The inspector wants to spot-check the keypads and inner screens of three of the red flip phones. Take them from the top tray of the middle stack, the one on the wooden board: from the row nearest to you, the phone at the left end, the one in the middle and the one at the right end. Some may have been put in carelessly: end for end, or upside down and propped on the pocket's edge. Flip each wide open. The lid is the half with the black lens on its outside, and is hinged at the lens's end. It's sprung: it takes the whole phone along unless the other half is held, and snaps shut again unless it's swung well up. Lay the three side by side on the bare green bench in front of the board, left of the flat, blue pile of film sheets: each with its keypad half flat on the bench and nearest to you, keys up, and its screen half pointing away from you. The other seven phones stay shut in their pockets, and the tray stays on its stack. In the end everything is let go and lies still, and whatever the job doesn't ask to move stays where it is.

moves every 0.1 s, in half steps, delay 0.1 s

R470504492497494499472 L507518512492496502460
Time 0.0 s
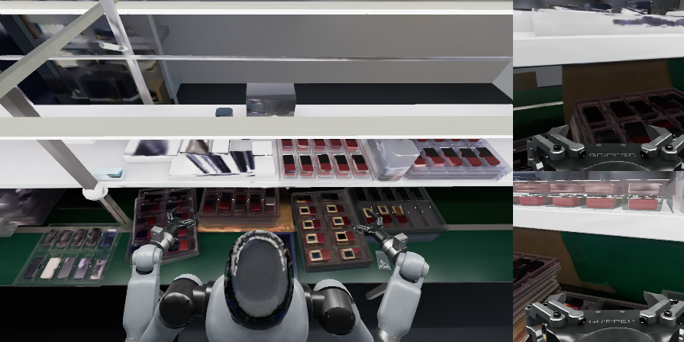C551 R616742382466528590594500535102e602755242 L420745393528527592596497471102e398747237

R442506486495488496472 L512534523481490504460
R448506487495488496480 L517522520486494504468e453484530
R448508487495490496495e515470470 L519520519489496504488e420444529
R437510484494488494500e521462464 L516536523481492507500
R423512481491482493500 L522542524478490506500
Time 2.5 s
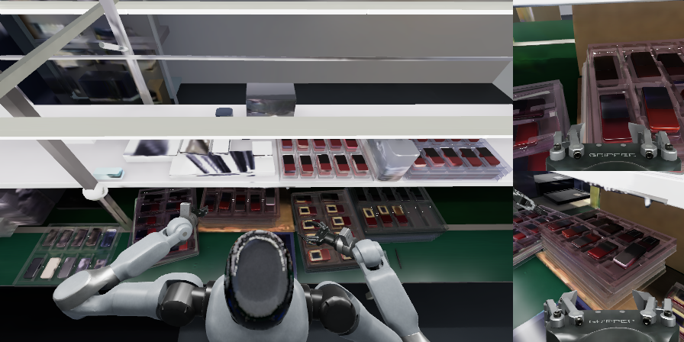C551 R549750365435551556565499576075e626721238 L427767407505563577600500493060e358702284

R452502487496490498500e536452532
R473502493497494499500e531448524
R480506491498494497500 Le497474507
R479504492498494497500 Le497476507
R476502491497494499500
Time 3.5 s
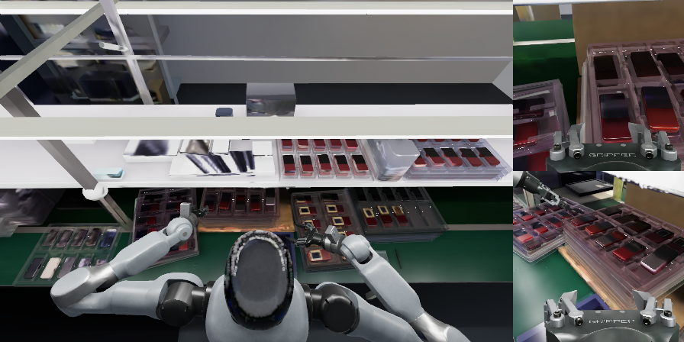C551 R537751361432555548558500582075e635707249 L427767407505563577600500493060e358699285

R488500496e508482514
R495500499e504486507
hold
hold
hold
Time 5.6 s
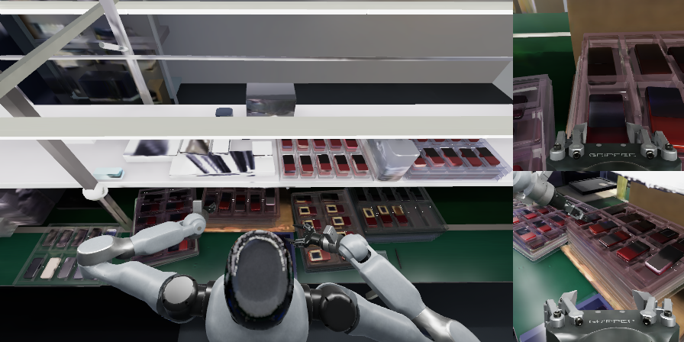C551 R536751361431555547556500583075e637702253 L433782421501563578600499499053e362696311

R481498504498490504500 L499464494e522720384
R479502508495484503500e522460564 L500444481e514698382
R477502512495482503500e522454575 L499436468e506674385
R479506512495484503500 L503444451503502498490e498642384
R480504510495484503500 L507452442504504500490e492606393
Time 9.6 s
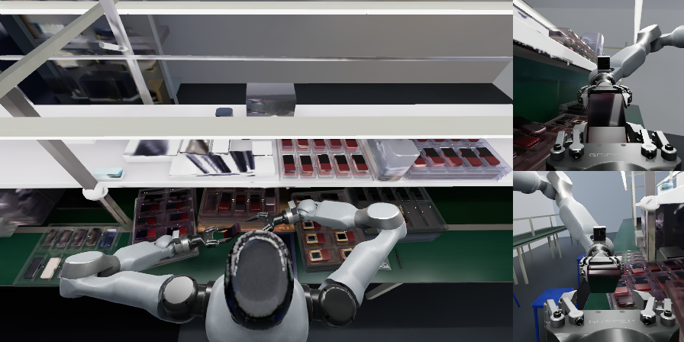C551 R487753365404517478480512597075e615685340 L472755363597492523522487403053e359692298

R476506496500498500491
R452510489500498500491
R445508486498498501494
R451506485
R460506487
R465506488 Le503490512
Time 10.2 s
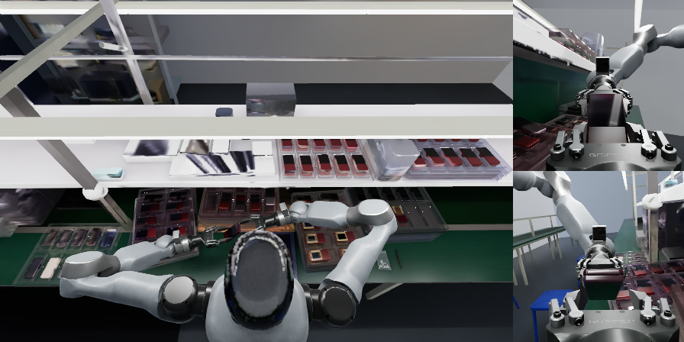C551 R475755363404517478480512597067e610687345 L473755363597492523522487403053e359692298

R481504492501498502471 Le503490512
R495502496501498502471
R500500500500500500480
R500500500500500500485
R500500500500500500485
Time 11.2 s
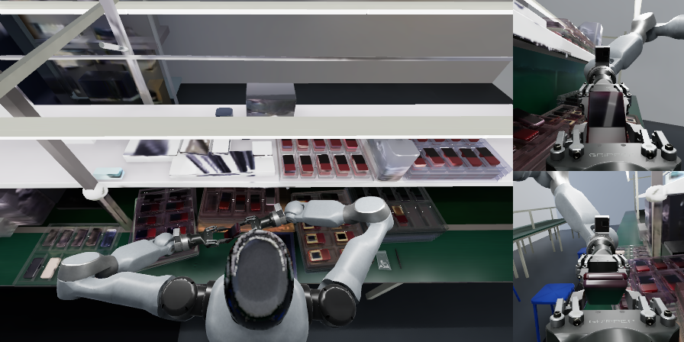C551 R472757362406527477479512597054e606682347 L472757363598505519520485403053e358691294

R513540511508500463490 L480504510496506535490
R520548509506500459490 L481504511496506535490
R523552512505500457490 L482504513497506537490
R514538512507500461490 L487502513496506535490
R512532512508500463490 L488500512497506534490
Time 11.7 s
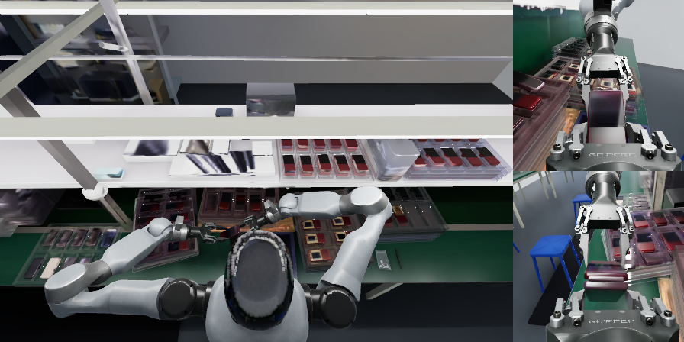C551 R475766363421557478482513597054e598668350 L467761364591539511517486403053e357691286

R512532512508500463490 L491502512496506535490
R512532512506500464490 L494502513496506535490
R510530513508500463490e451468511 L494502513498506536490
R510530513508500463490e449474512 L496504512498506536490
R508526514507500465490 L497504514497506537490
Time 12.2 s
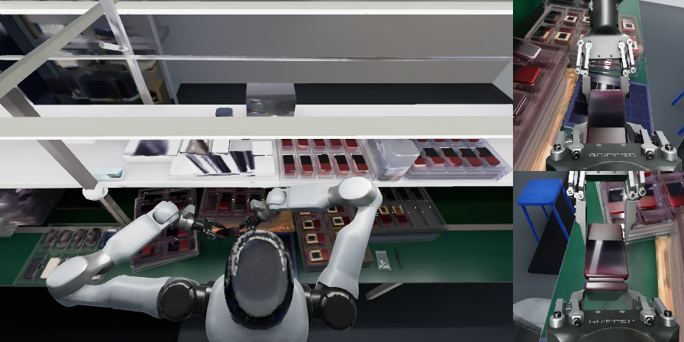C551 R478773365445581481486513598053e586658353 L465764365573568503516488402053e358689293

R507522512508498470490 L498502513498506532490
R504516511506498475490 L497502511499504526490
R501508506503500486490e478498506 L499500505498502513521
R499502505e499506503 L499498503499500503521e503484510
R497498502 L495502503500500500516e501486502
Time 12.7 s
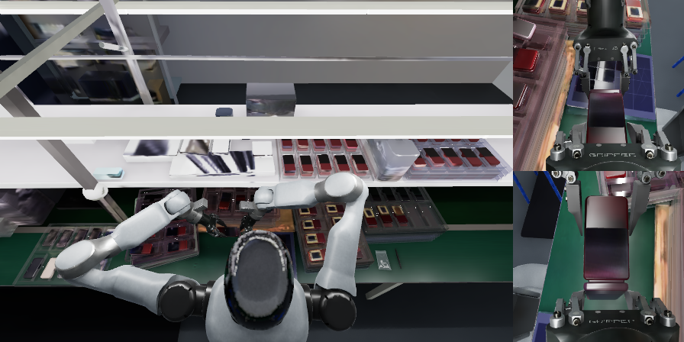C551 R480777366460590484487512598053e576654355 L465764367560580500514489402069e360686303

R498498504 L495504503499500503505
R498496504 L497504502
R498496504 L497504499
R499498503 L497504499
hold
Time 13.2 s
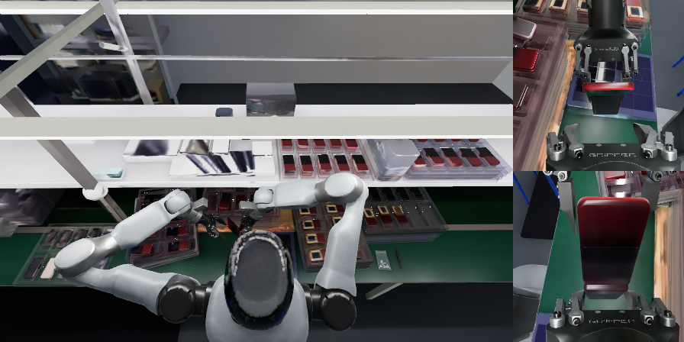C551 R479777367460590484487512598053e577655355 L464765367560580500514489402073e360685303

hold
R494500501500502507490 L500496504502500492500
R490500503499504517490 L503492505504500484500
R490502499497506525490 L504490507502498476500
R488502496496506528490 L508490505502500468500
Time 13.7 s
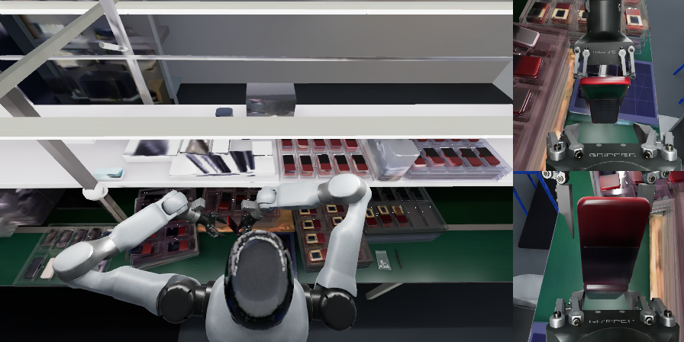C551 R477776368449585485489510599053e582659354 L466762368568573501512490401073e359686300

R488504496496506528490e563562497 L505492509502498468500
R486504497495506531490e560566495 L502494508500498469500
R484500496494508534490 L505494509502500468500
R485500498495508531490 L502496508500500469500
R492502495496504516490 L498502504500498484500
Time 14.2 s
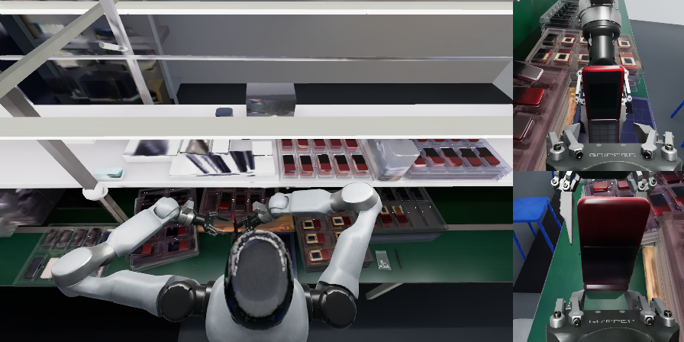C551 R472776369426566487492510599053e595672353 L469759371587549503509490401073e359688297

R493502497498504515490 L500502504501498486500
R488496503498506524490 L508494505502500476500
R493502500497504518490 L500504504499500482500
R491500501497504518490 L500504504499500482500
R486494504498506524490 L507498503499502475500
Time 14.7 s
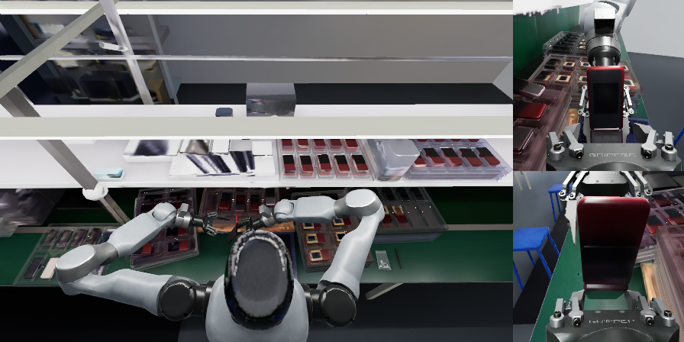C551 R469775369416553489493511599053e600681352 L470757372594533504508490401073e359688299

R494502501498504515490 L500508500498500485500
R499504498 L497508502
hold
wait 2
L513504502500500507492
L524510502498502513492
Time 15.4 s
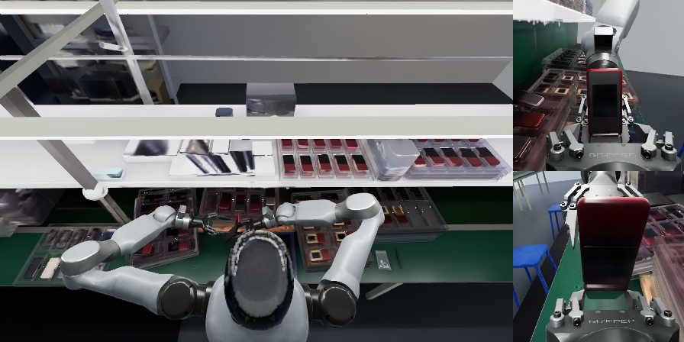C551 R468776369412547490495511599053e601685351 L471759373595529504508488401071e360688303

L531504498498504513494
L529504499498502513500
Re491486505 L527504498498502513500
Re490484506 L526502496499504510500
L515498498500502504471
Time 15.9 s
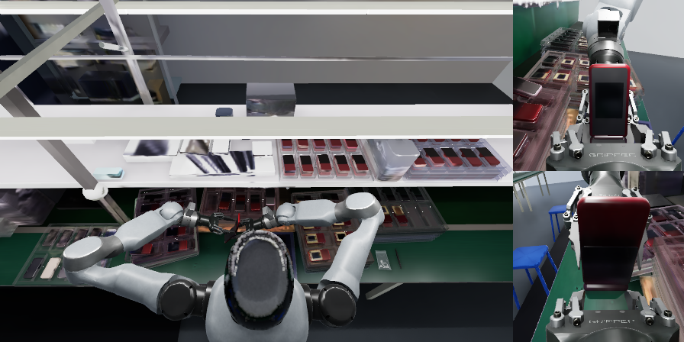C551 R468775369412547490494511599053e601685352 L477761373592540502508486401066e361687306

L506498499501502502471
L502500499501500502481
L500500500501500502484
L500498500500500500484
L500498500500500500484
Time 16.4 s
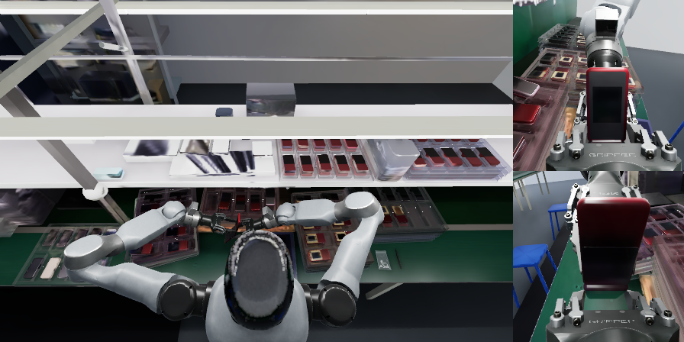C551 R468776369412547490495511599053e600684352 L478761372591541501507486401053e361687307

R499498498500500500518
R499498498500500500518
R499500498500500500514
hold
hold
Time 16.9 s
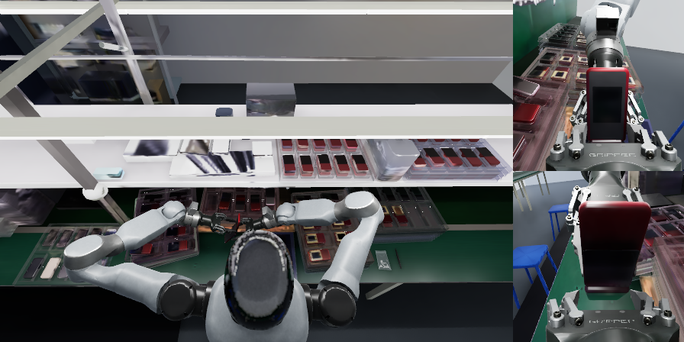C551 R468775369412547490495511599070e601683351 L478761372591541501507487401053e361687305

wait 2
R527488502 L475498501499496498490
R554474505 L449496500499490498490
R553476510 L452498501499490498490
R548476518502510499500 L461516498495484499490
R552470525499518498500 L462534495492474498490
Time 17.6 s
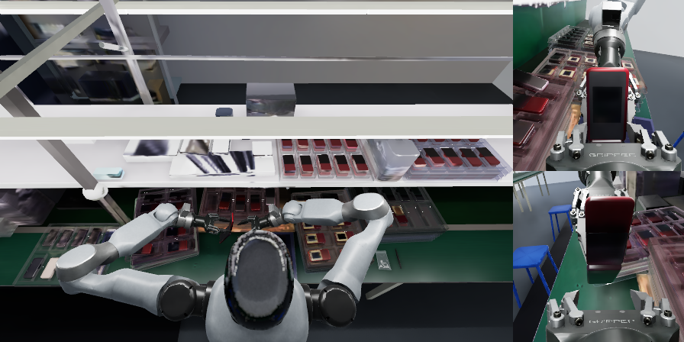C551 R477770371412547492497511599070e607680347 L469760373591540509516485402053e359689296

R547472523499516498500 L466536490493478500490
R520482530501522497500 L478538487490478503490
R502490538500534496500 L483542494487470510490
R494488534498536497490 L486548485483470515490
R492486530496536498490 L495540487483474515490
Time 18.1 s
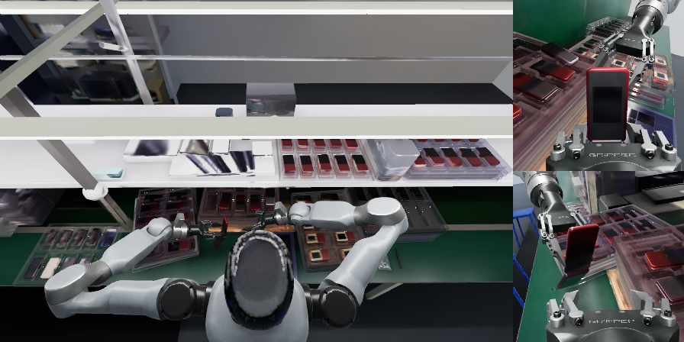C551 R482766381415550515524511596067e614676341 L461772373583548528543478412053e357692283

R491486528496536498493 L496538489483474515490
R492486526498536497500 L492538491484472516490
R490488522498536497500 L491536489484474516490
R487490517496534498500 L490534487481474516490
R485494514495534496500 L487536489481474516490
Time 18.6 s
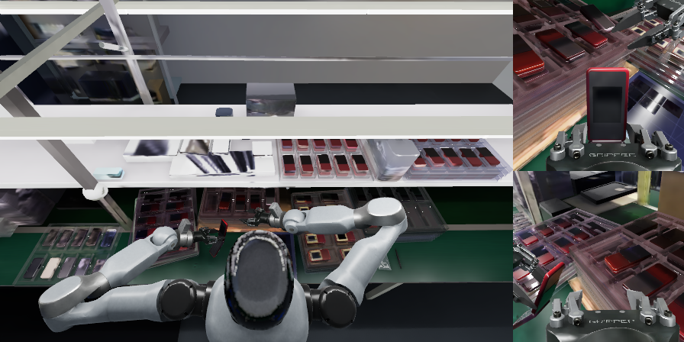C551 R481764390427553543557512581060e612677342 L456783372565565539568474431053e358693277

R485492514497534495500 L487534489482476517490
R483492510497534495500e461520535 L483534491482474517490
R484494512497534495500e453522538 L486532492482476517490
R482494509495534496500 L483534491481476519490
R481494511497534495500 L481532492482476517490
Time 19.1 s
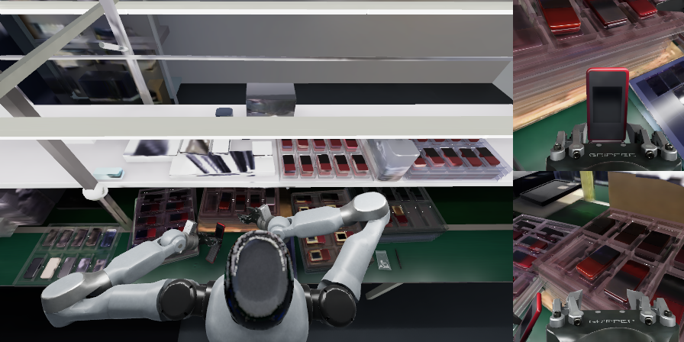C551 R479763396450559563582510556060e600680351 L450792371542581541587477456053e358692282

R481494511499534494500 L479532492482476517490
R482496513497534495500 L477532493481476519490
R482496513497534495500 L476528496482478520490
R483496515499536494500 L473528498484478519490
R482496513499536494500e391486528 L471528501484476519490
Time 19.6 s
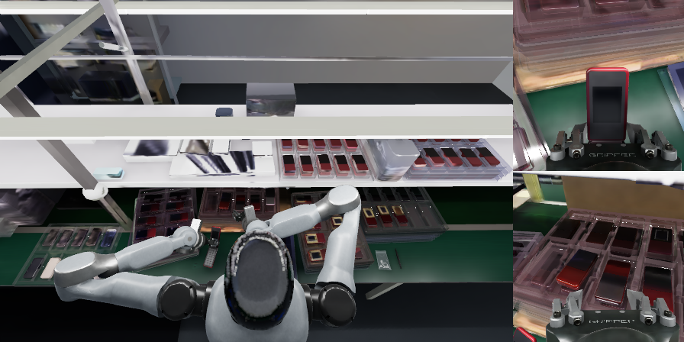C551 R477762399477563574597505525060e579683361 L443800368519593533597487481053e359689299

R484496512498536492500e389474520 L469530500484476519490
R486508532502532492500 L473536502485480518490
R487526545501530495500 L472544500485482518490
R498526532500520496500e465546504 L480530502493490511490
R497524525500506500500 L490526503498496504490
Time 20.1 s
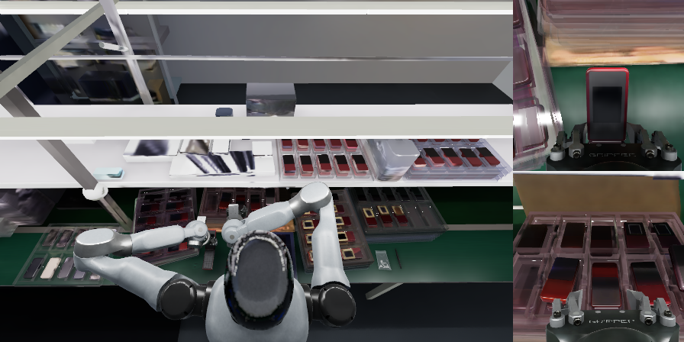C551 R474766405502564576600500498060e559685365 L437808368501597523600500500053e364686316

R499526526 L495532499
R504526526 L495534499498498504490
R505522525 L495528499e515498528
R505516520 L496520500
R504508511 L496518500
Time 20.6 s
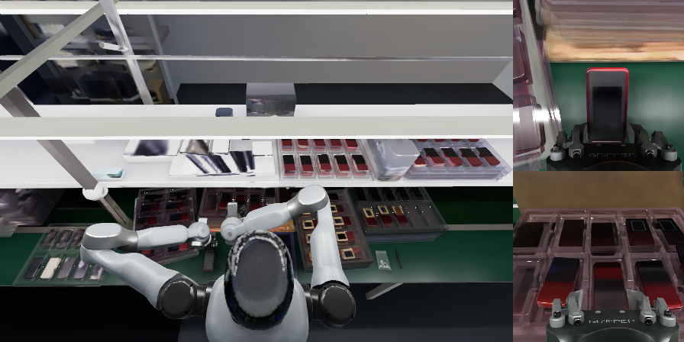C551 R473772410501565576600500499060e558690365 L436814368499598521600501502053e367687321

R504502507 L498518501
R503500505 L498518497
R503500505 L499518498
R503500505 L498518501e512492521
R503500505 L497514499e511490519
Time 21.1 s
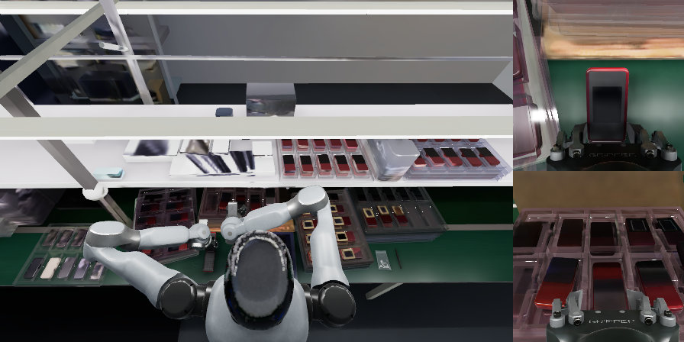C551 R474772410501565576600500498060e558691365 L436818368499598521600501502053e368687323

R504502502 L496506500
hold
hold
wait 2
L500504500
L500506500
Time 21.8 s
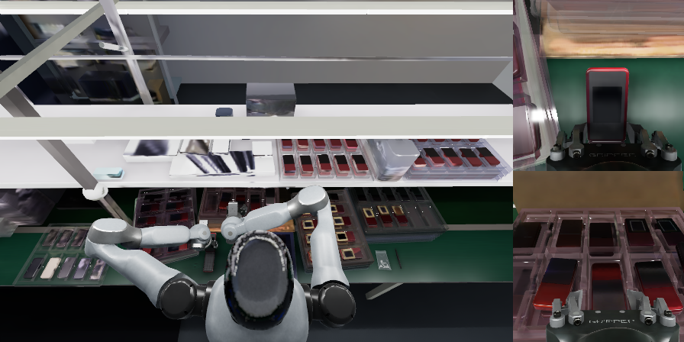C551 R474772410501564576600500498060e558691365 L436819368499598522600501502053e369686325

L499508498
L499510498
L499510498
L499510498e508492514
L500500500
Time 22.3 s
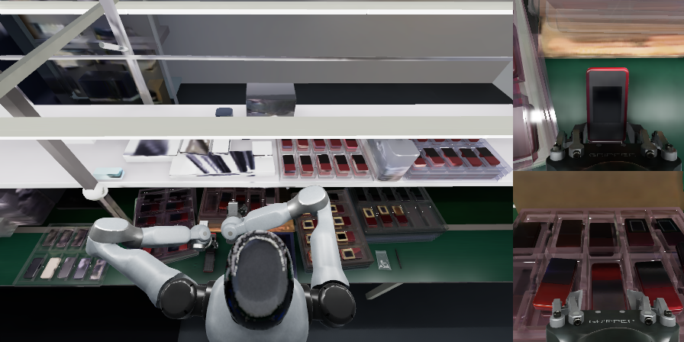C551 R474772410501564576600500498060e558691365 L436820368499598522600501501054e370686327

L500500500
hold
hold
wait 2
R504512519 L501502497500500500514
R509526539497498499500 L500500500500500500513
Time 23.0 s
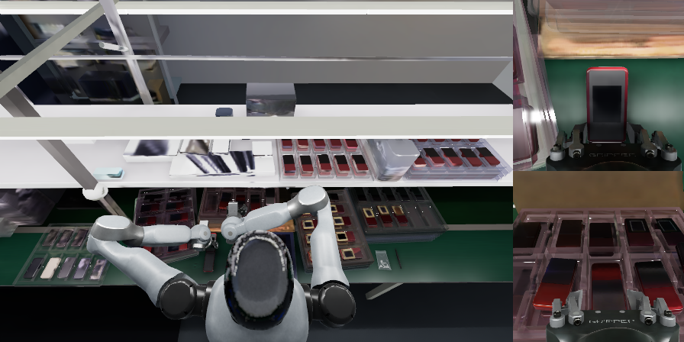C551 R473773411500564576600501499060e558691365 L436820368499598522600501502055e370685328

R514530543e504486500 L500500500500500500510
R514528538e497480499
R506522526500500500500
R504526511
R502524503
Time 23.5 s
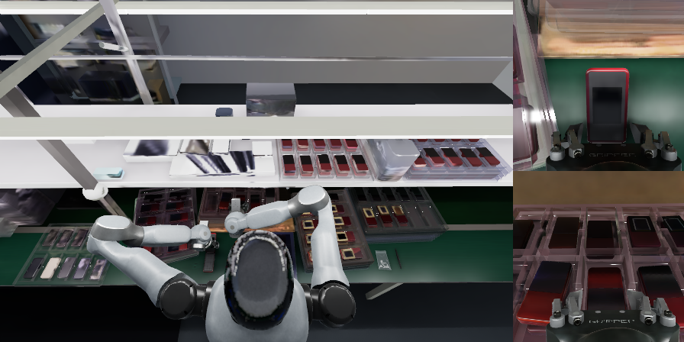C551 R476780419500566575600501500060e559691365 L436820368499598522600501501065e370685328

R502520503e491500501
R501510502500500500477e491494501
R502504499501500497477
R500502500499500498485
R499502498500500500485
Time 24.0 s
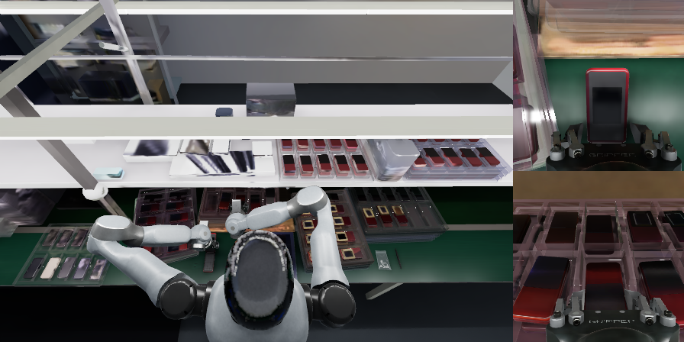C551 R476782419500565576600500500053e558691365 L436820368499598522600501501065e370685327

R499502498500500500485
R500484496 L500468496
R499464494 L501436490
R496444481 L509414488507504491500
R496436470e501446497 L519406489510508482500
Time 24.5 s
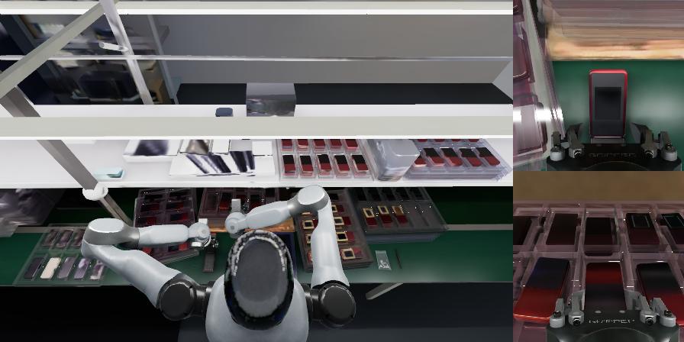C551 R476777418501566575600499499053e559688365 L436809368501597524600499500065e366684318

R494444450499496503490e502446496 L523434488513508478500
R493450441502492503490 L525460495514510477500
R495466445502492503490 L518478491509508480500
R501474455503480505490 L520478498512508477508
R503476459505468509490 L524476497514510473508
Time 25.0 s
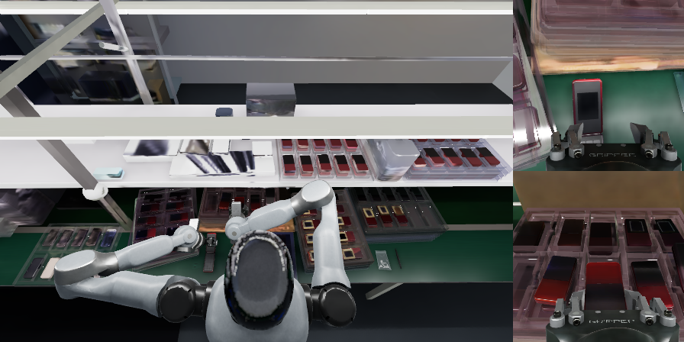C551 R475767405492565576600503508053e564679364 L442798367522591534597480489067e358690291

R513486464503466510490 L523474496516510472506
R513492471502464508490 L524472497518512471500
R517492478502466508490 L521472497518512471500
R517492478503466510490 L517476497517510474500
R516494476503466510490e595498460 L519474496517510474500
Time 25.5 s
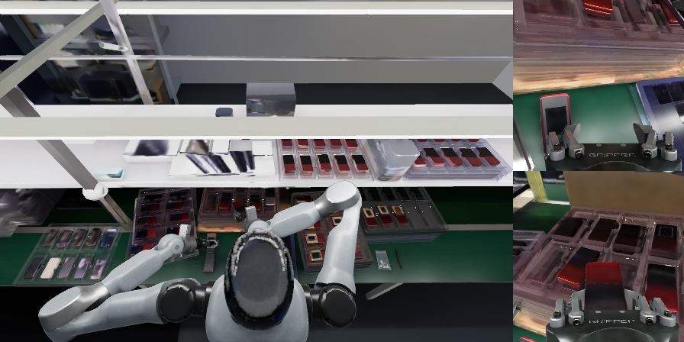C551 R477765398462561570591511540053e586676358 L450790366550575543587458473073e359698268

R519494477502466508490e592498454 L520472498518510471500e507492465
R519492477501466509490 L515474498519510473500e504486479
R520490479502468508490 L511476496518512475500
R521488480501468506490 L513472495517512474500
R519488477501466506490 L515474493517512474500
